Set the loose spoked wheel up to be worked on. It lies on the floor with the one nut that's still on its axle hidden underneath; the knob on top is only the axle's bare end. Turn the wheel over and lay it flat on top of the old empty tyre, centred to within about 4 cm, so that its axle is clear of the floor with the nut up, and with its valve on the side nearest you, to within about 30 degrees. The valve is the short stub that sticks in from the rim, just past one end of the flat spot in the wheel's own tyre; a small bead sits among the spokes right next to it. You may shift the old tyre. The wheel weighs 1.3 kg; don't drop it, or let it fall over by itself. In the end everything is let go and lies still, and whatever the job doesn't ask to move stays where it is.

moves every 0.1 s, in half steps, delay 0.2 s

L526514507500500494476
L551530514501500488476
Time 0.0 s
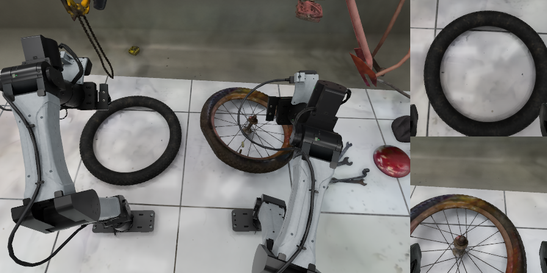C561 R555636355500553585600499501098 L418638356500587549600500500099

L569540519501498484489
L550524508501494486500
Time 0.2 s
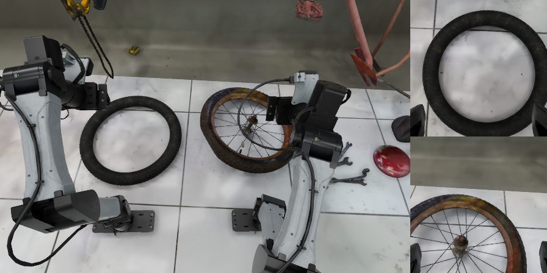C561 R555636355500553585600499501098 L421641358502587548600499498075

L550520508501492484500
L558524513503492482500
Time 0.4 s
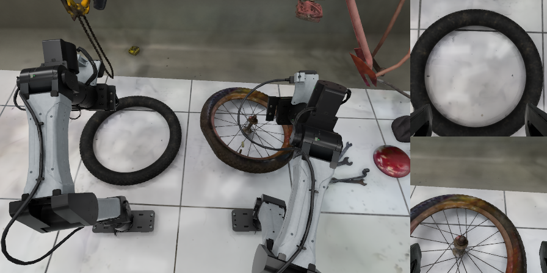C561 R555636355500553585600499501098 L426644359506588547600495497075

L571534515503494478500
L550524506501492482500
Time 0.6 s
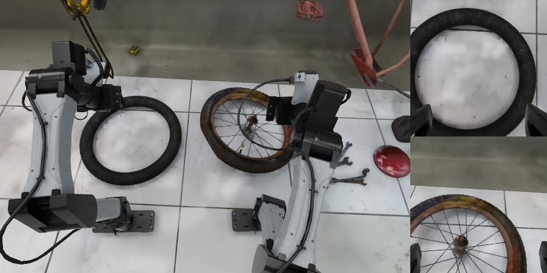C561 R555636355500553585600499501098 L430646361508587548600492498075

L552524506501492482500
L562524513503492478500
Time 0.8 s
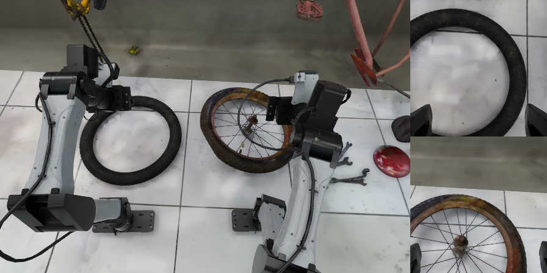C561 R555636355500553585600499501098 L435650362511587547599488498075

L575534513501494476500
L554524504499494480500
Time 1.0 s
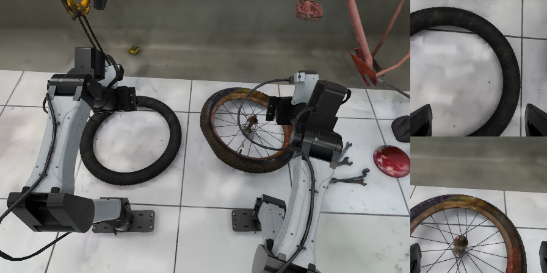C561 R555636355500553585600499501098 L440652364514586549599484499075

L556526506497494478500
L562532513499496474500
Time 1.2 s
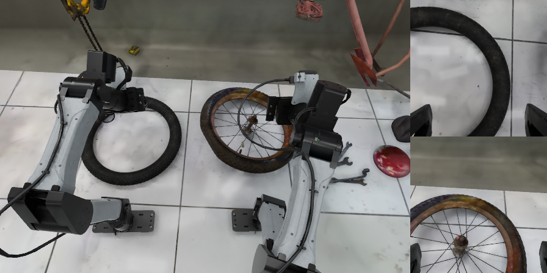C561 R555636355500553585600499501098 L445656365518586549598480500075

L577542513497498472500
L558534505493496478500
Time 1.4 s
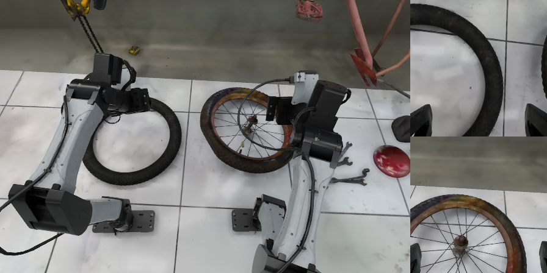C561 R555636355500553585600499501098 L449657367521584551597476500075

L558536507493496476500
L563540513495496472500
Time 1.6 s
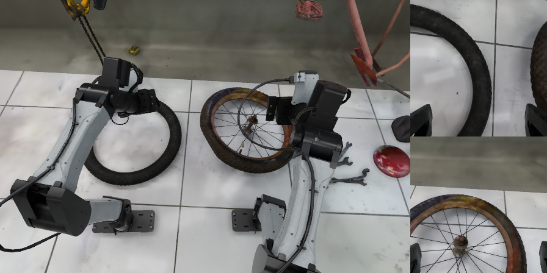C561 R555636355500553585600499501098 L454661367526583550596470500075

L578550511493498470500
L558540503491498476500
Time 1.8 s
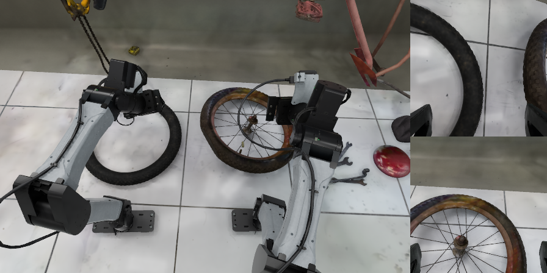C561 R555636355500553585600499501098 L458663370530580552594465500075

L558540503491498474500
L564542509493498470500
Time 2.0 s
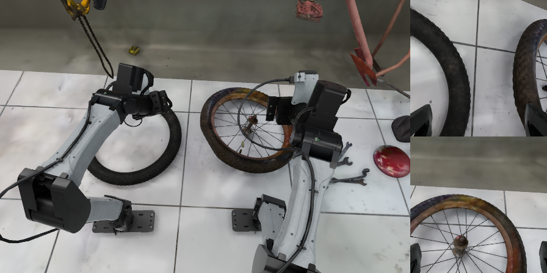C561 R555636355500553585600499501098 L463667370535579551591460501075

L576554509492500466500
L554546498487500475500
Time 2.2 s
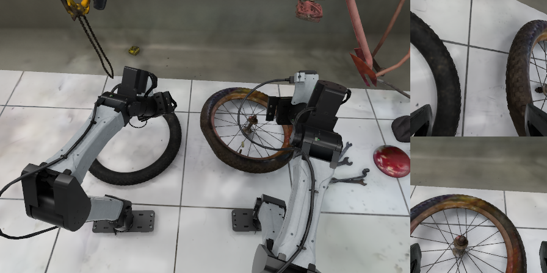C561 R555636355500553585600499501098 L467669373539575553589453500075

L554544496487500471500
L562542507494500466500
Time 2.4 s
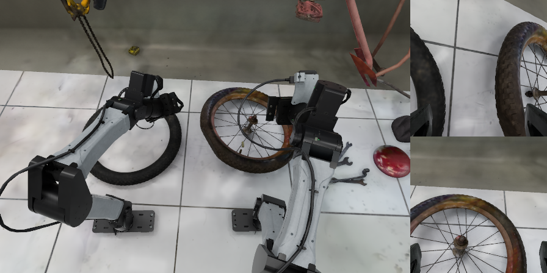C561 R555636355500553585600499501098 L472674373544574551585448502075

L564548503492500466500
L556556492486502465500
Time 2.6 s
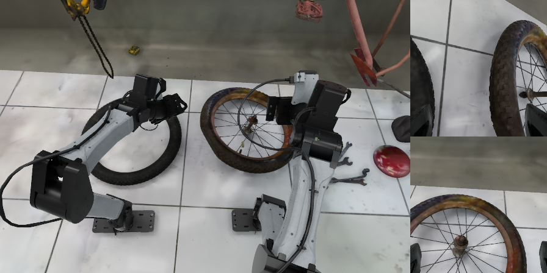C561 R555636355500553585600499501098 L476675376550568554581441500075

L550546494488502465500
L544540492487502469500
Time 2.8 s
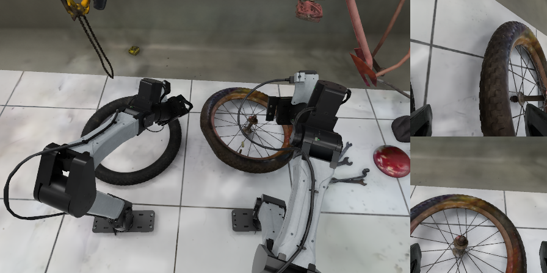C561 R555636355500553585600499501098 L481680376555564553576435501075

L538536490487502473500
L530530489487502475500
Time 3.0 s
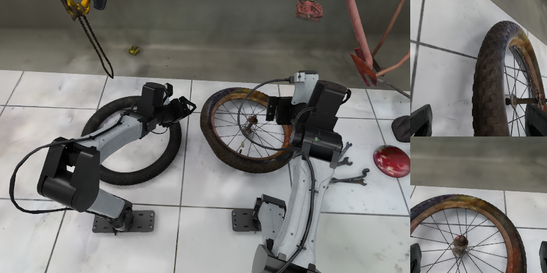C561 R555636355500553585600499501098 L484683377560560553570429501075

L525526489489504477500
L523524489491504480500
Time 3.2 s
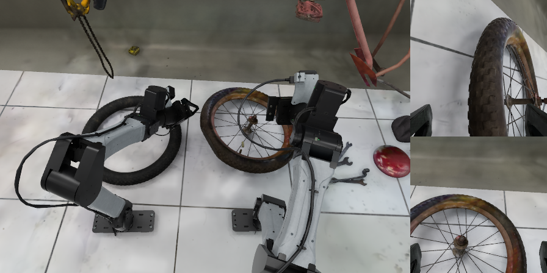C561 R555636355500553585600499501098 L486685378563557553566425502075

L521522489491504482500
L518520491491504484500
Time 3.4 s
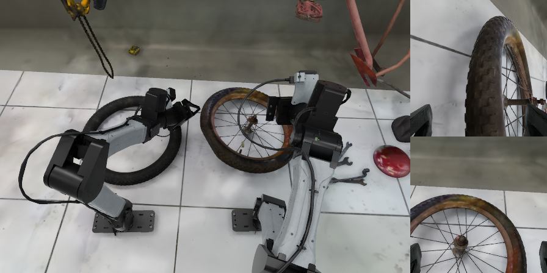C561 R555636355500553585600499501098 L487687378566554552562421502075

L518520491491504484500
L516518491493504484500
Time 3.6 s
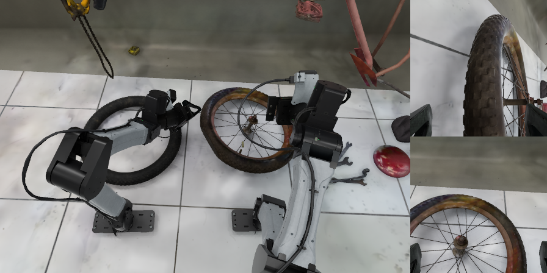C561 R555636355500553585600499501098 L488688378568552552559419503075

L513516489492502490500
L509512488492502494500
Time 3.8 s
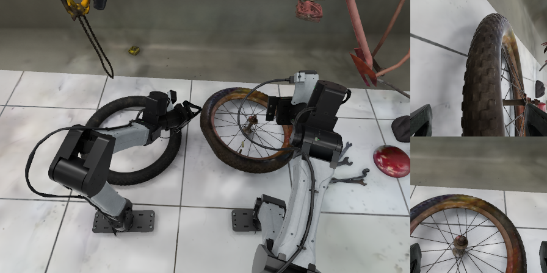C561 R555636355500553585600499501098 L489689378570549552556417503075

L508506490494504496500
L508504492496504496500
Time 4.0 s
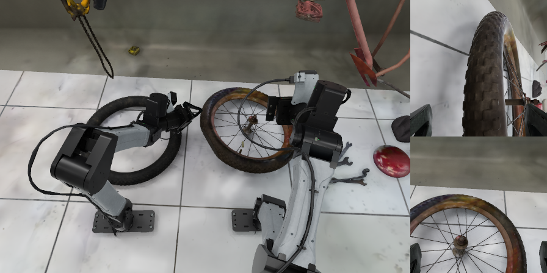C561 R555636355500553585600499501098 L489690378570549552555416505075

L508504492498504496500
L508504492
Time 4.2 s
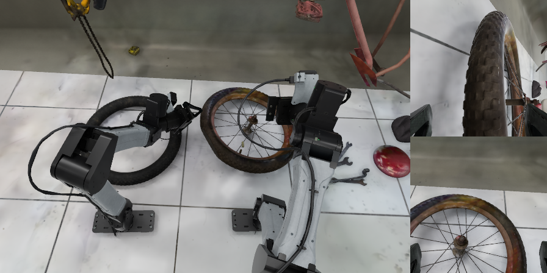C561 R555636355500553585600499501098 L489690377570549551554416505075

L506506492
L504504494
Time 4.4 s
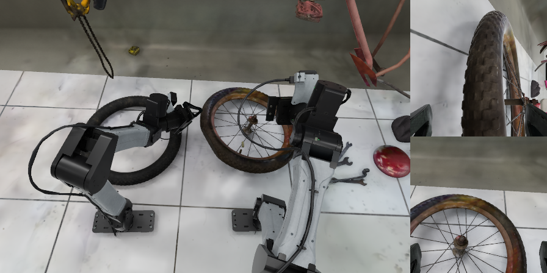C561 R555636355500553585600499501098 L490690377571548551554416505075

hold
hold
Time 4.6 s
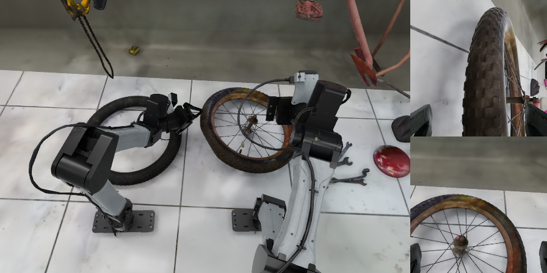C561 R555636355500553585600499501098 L490690377572548550553416505075

hold
hold
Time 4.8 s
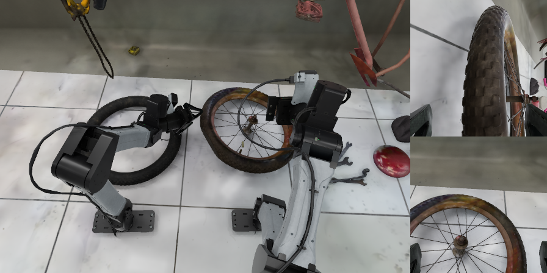C561 R555636355500553585600499501098 L490690377572548550553415505075

hold
L518514505
L534524507
L540532508
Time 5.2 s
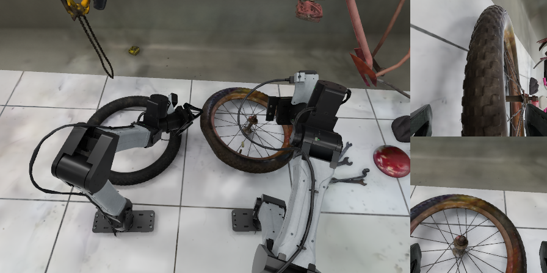C561 R555636355500553585600499501098 L491690377573547550553415504075

L521518513500494500500
L517506521502492500500
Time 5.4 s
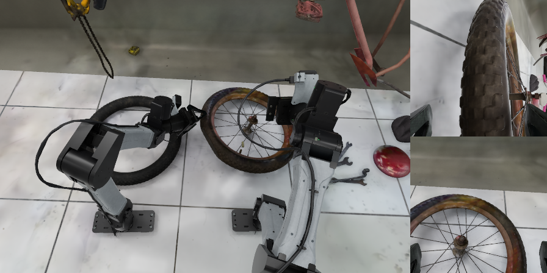C561 R555636355500553585600499501098 L495695375574548547553415504075

L515500523504490500500
L519502523504492500500
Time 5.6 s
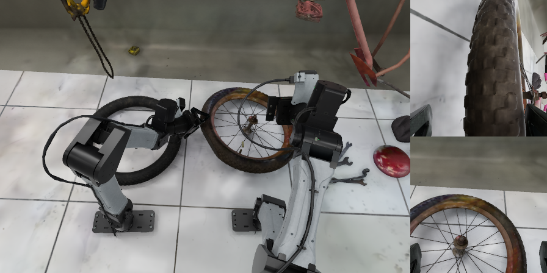C561 R555636355500553585600499501098 L497696375574548547553415505075

L517498523504492500500
L515494527504492500500
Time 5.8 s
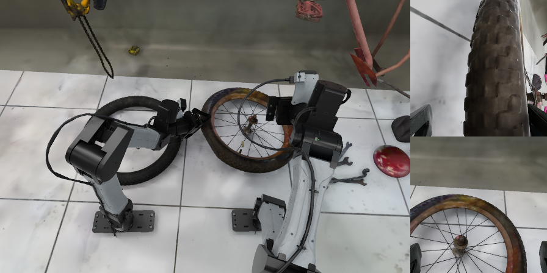C561 R555636355500553585600499501098 L498698375574549547553415505075

L515490527506494500500
L517492525506494498500
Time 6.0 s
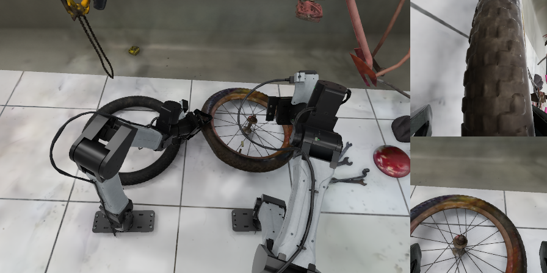C561 R555636355500553585600499501098 L499699376573549548553415506075

L519494523506496498500
L515494519504496500500
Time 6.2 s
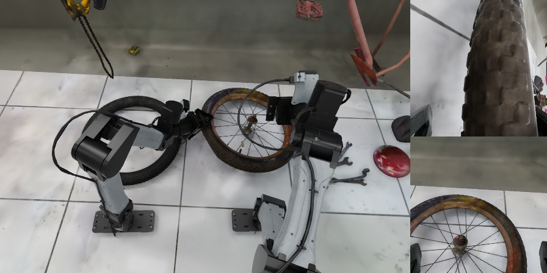C561 R555636355500553585600499501098 L500699376573548548552415506075

L511492517504496500495
L509490514504498500495
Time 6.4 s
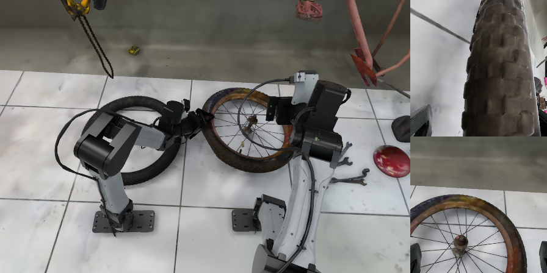C561 R555636355500553585600499501098 L501700377573548549552415506075

L507492512
L507492512
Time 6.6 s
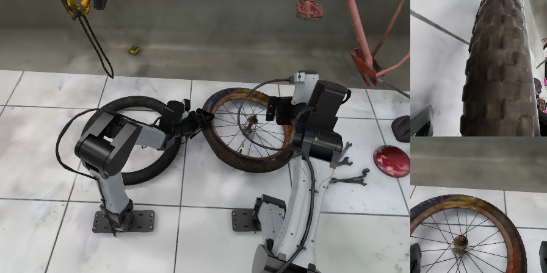C561 R555636355500553585600499501098 L501699377573548549552415506071

L507492512
L506492510
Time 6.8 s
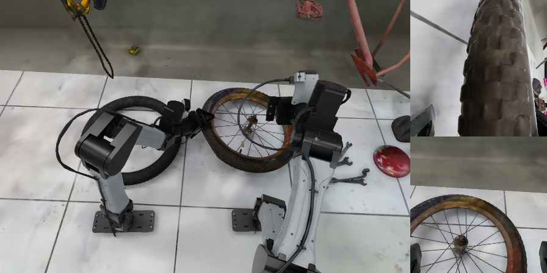C561 R555636355500553585600499501098 L502699378573548549552415506071

L500494510
L496496508
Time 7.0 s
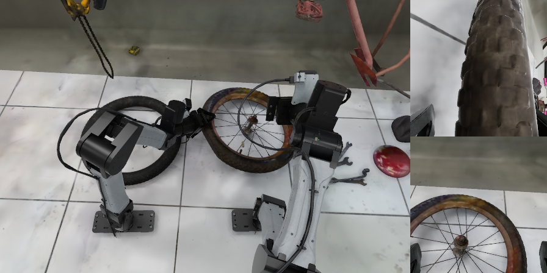C561 R555636355500553585600499501098 L503699378573547549552414505071

L496498506
L496500504
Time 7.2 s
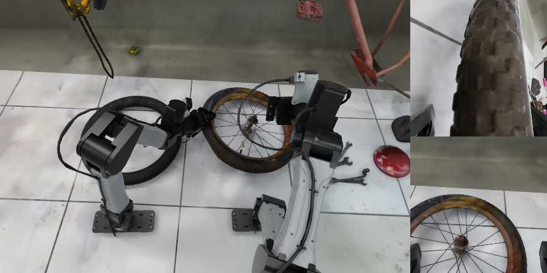C561 R555636355500553585600499501098 L503699378573547550552414505071

L496498504
L496498502502498502492
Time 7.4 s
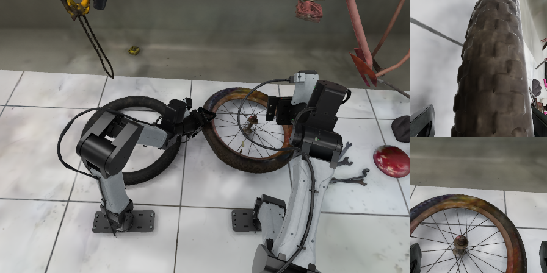C561 R555636355500553585600499501098 L503699379573547550552415505071

L498498502502500502492
hold
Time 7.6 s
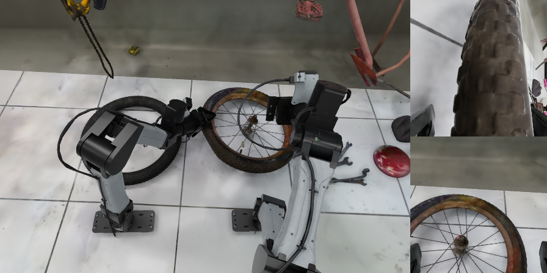C561 R555636355500553585600499501098 L503699379572547550552415506067

hold
hold
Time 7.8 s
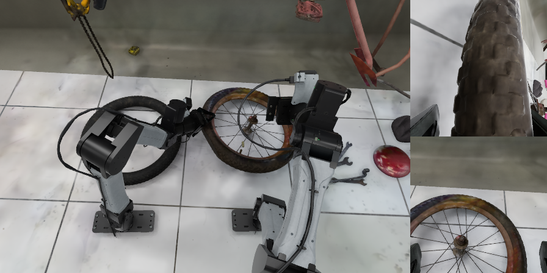C561 R555636355500553585600499501098 L503699379572548550553415505064

hold
L500496500500500498460
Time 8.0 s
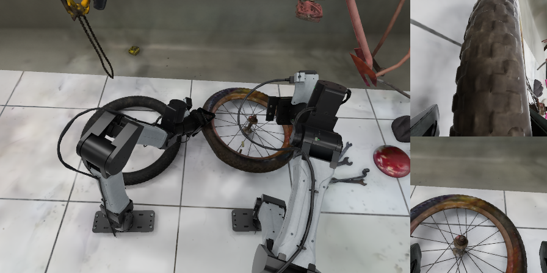C561 R555636355500553585600499501098 L503699379572548550553415505064

L502496500500500498460
L500500496500500500460
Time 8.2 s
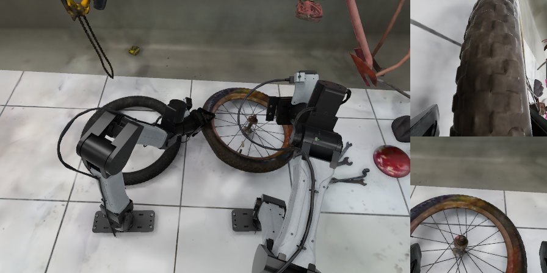C561 R555636355500553585600499501098 L503699379572548550553415505046

L500500496500500500460
L498500498500500500460
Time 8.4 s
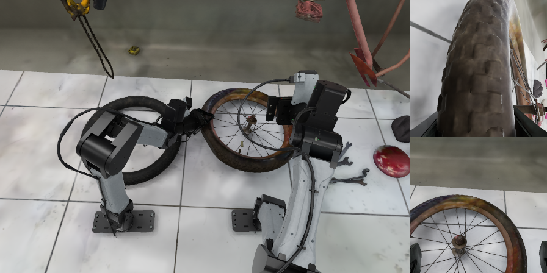C561 R555636355500553585600499501098 L503699379572548551553415505046

hold
hold
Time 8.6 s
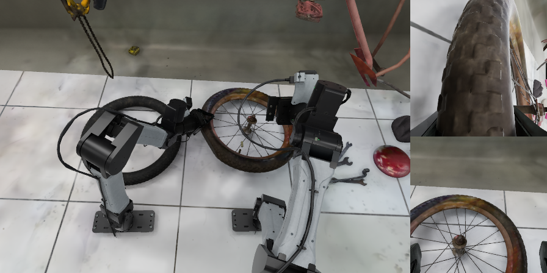C561 R555636355500553585600499501098 L503699379572548551553415505046

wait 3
L479474483506494504490
L459448468512488509490
L442422457517484513490
L440400461523484513490
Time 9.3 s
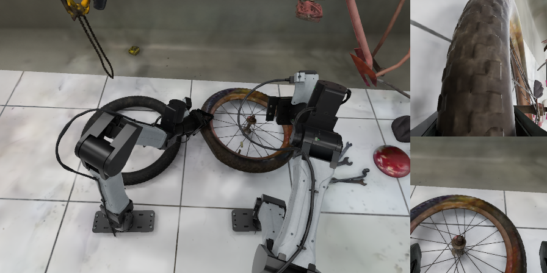C561 R555636355500553585600499501098 L500697376569550553555417506046

L437382467528482509490
L433366473532480507490
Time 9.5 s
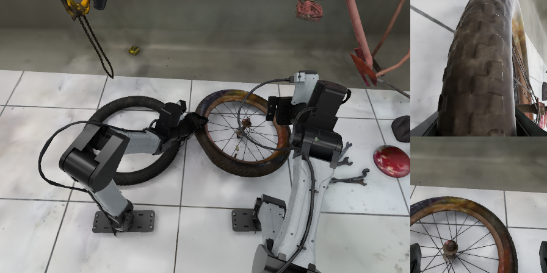C561 R555636355500553585600499501098 L494694370564554555561421506046

L427358475534478509490
L423352475534478509490
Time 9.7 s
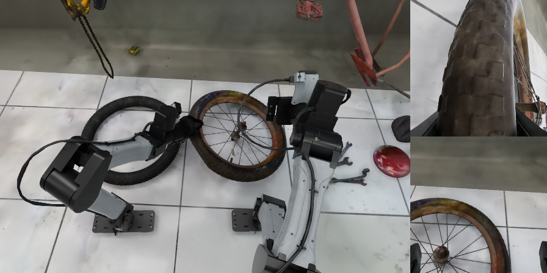C561 R555636355500553585600499501098 L488689365558557558566425507046

L417348474531478513490
L417346478529478515490
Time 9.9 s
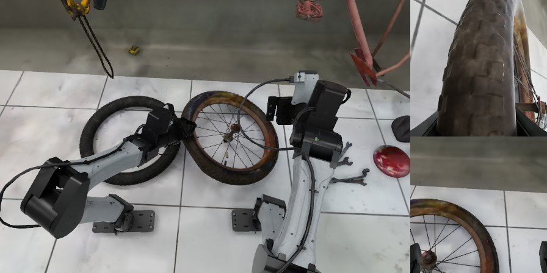C561 R555636355500553585600499501098 L481684360552560561571431508046

L448362502530482507490
L443352512532484511490
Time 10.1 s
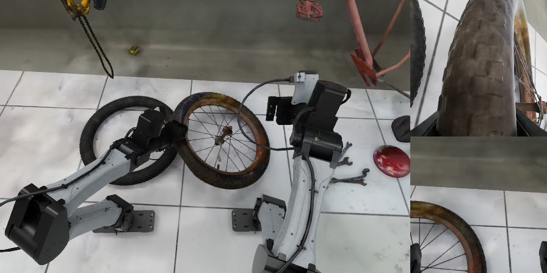C561 R555636355500553585600499501098 L474679354545565562576436512046

L430340507527482519490
L439352513529484513490
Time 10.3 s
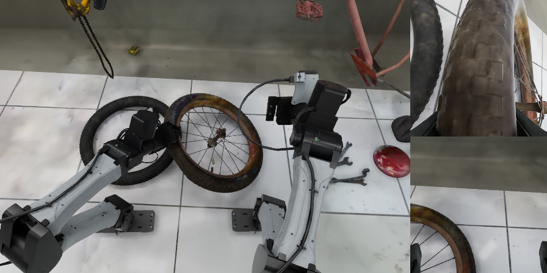C561 R555636355500553585600499501098 L471675352541567562579440513046

L439346523533488519490
L435336525529490525490
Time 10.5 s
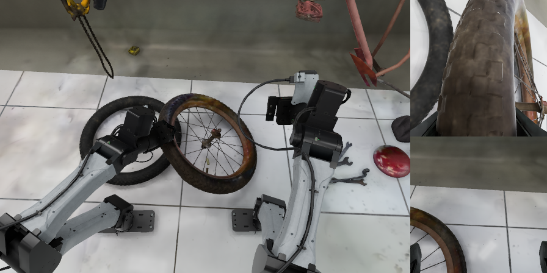C561 R555636355500553585600499501098 L465669349534571562584447514046

L447350530529490519490
L460350542531496523490
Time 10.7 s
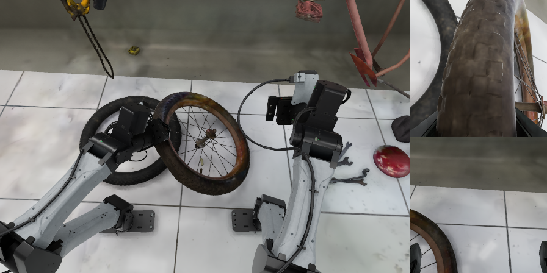C561 R555636355500553585600499501098 L461664348528574561588454515046

L466344547527500525490
L470360543527498517490
